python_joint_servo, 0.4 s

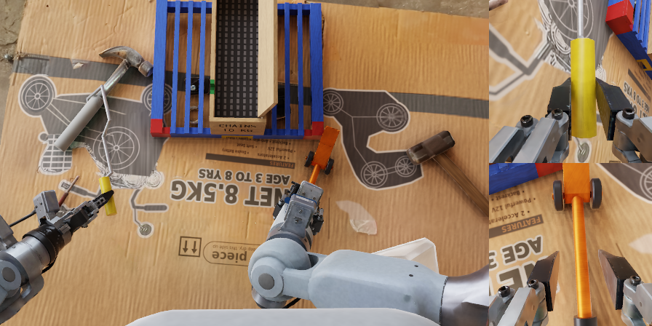R joints -44 64 -55 88 79 20 75, 334 -113 51, 54 -24 -81, -39 -92 2, 37. L joints 82 -45 -7 -72 -86 12 24, 339 284 55, 63 -50 -59, 17 -66 73, 20. Camera 107 12 1219, 25 0 -97, -1 -100 0
right.servo_j([-0.763, 1.121, -0.965, 1.540, 1.386, 0.354, 1.310])
right.gripper.move(0.037)
left.servo_j([1.435, -0.792, -0.117, -1.263, -1.496, 0.202, 0.422])
left.gripper.move(0.020)

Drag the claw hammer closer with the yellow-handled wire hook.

right.gripper.move(0.036)
left.servo_j([1.467, -0.783, -0.125, -1.280, -1.497, 0.179, 0.444])
left.gripper.move(0.000)
